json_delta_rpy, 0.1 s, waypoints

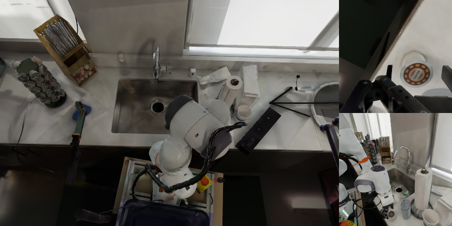R 278 -201 55, 3 -5 -100, 77 64 -1, 74. Camera -188 -7 1278, 43 6 -90, 18 -98 2

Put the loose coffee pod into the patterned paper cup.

{"arm": {"position": {"x": 6.4, "y": -7.0, "z": -6.3}, "rotation": {"roll": -0.2, "pitch": -0.8, "yaw": -0.6}}}
